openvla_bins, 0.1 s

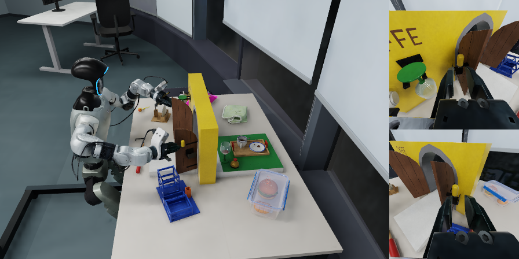R -71 64 1108, 73 -19 65, 66 43 -61, 20. L -102 -121 1393, 84 47 -27, -50 50 -71, 20. Camera 909, 0 -82 -57

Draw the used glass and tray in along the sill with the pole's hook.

118 134 131 125 121 125 116 119 126 133 128 126 128 187
